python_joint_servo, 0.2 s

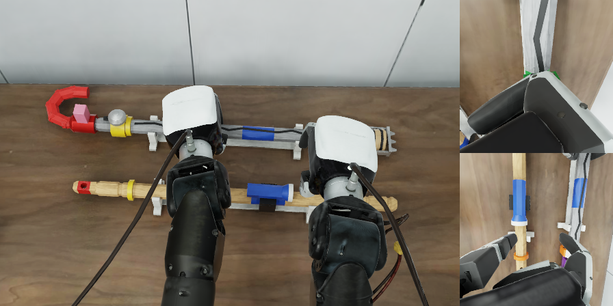R joints -34 13 -6 -13 -107 10 66, 510 -98 100, 11 18 -98, 99 -3 11, 61, tips -11 116 183, -8 196 178, -16 123 109, -30 128 112, -51 130 118. L joints -48 -20 20 32 106 17 -24, 609 31 33, 14 -33 -93, 99 -3 16, 21, tips 45 140 167, 43 179 163, 39 129 100, 54 130 101, 76 130 103. Camera 150 8 844, 46 0 -89, 1 -100 0
right.servo_j([-0.595, 0.233, -0.096, -0.223, -1.871, 0.180, 1.156])
right.gripper.move(0.061)
right.move_thumb(-0.011, 0.116, 0.183)
right.move_index(-0.008, 0.196, 0.178)
right.move_middle(-0.016, 0.123, 0.109)
right.move_ring(-0.030, 0.128, 0.112)
right.move_little(-0.051, 0.130, 0.118)
left.servo_j([-0.833, -0.352, 0.354, 0.566, 1.848, 0.303, -0.427])
left.gripper.move(0.021)
left.move_thumb(0.045, 0.140, 0.167)
left.move_index(0.043, 0.179, 0.163)
left.move_middle(0.039, 0.129, 0.100)
left.move_ring(0.054, 0.130, 0.101)
left.move_little(0.076, 0.130, 0.103)

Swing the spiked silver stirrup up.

right.servo_j([-0.650, 0.137, -0.192, -0.172, -1.758, 0.161, 1.163])
right.gripper.move(0.068)
left.gripper.move(0.000)
left.move_thumb(0.046, 0.140, 0.167)
